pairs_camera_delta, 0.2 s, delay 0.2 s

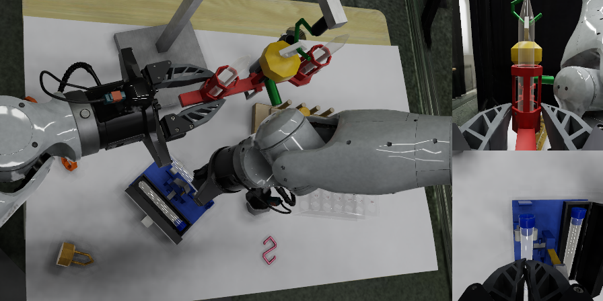R -51 43 937, -56 19 81, -58 60 -55, 3. L -20 -76 706, 87 -26 43, 34 93 -11, 29. Camera 924, 37 -24 -90

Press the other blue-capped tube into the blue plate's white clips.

R: position x=-5 y=+5 z=+12 rotation rx=-0.2 ry=+0.0 rz=-0.2 grip=-1 | L: position x=+0 y=+0 z=+0 grip=-28
